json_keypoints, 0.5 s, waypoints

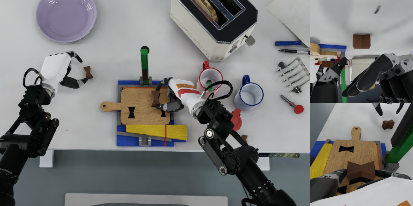R 454 -37 69, -3 84 -54, 100 5 2, 43, tips -51 101 197, -57 163 213, -54 106 159, -75 108 152, -95 111 146. L 539 195 55, 24 -78 -58, 95 30 0, 53, tips 33 100 189, 37 184 197, 42 129 142, 58 138 132, 77 145 123. Camera 166 -37 1260, 22 1 -97, 3 -100 0
{"right": {"points": [457.9, -137.9, 134.2, 423.1, -38.8, 68.1, 485.7, -35.7, 69.6], "thumb": [-51.2, 101.3, 197.0], "index": [-57.2, 162.7, 213.1], "middle": [-54.5, 106.2, 158.5], "ring": [-75.0, 107.6, 151.6], "little": [-95.5, 111.2, 145.7]}, "left": {"points": [510.2, 288.2, 124.4, 574.1, 206.0, 54.5, 504.3, 184.1, 54.7], "thumb": [33.4, 100.2, 188.7], "index": [37.1, 184.0, 197.0], "middle": [42.2, 128.8, 141.8], "ring": [57.6, 137.9, 132.1], "little": [77.0, 145.4, 122.8]}}

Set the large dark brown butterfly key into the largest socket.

{"right": {"points": [455.1, -133.5, 131.4, 446.3, -38.1, 58.5, 466.3, -38.0, 58.9], "index": [-57.2, 162.6, 213.1]}, "left": {"points": [509.9, 288.3, 124.5, 573.4, 206.0, 54.6, 504.7, 184.4, 54.7], "thumb": [33.5, 101.0, 188.8], "index": [37.1, 184.1, 197.0], "ring": [57.6, 137.9, 132.0]}}
